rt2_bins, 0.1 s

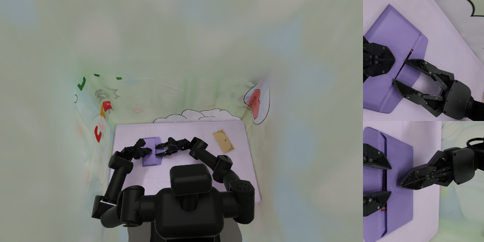R 433 194 15, -4 89 -46, 100 5 1, 45. L 429 242 27, 36 -53 -76, -83 -56 -1, 0. Camera -93 30 1410, 48 -1 -88, -3 -100 0

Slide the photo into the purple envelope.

0 128 127 129 128 128 128 151 128 128 128 128 128 128 255
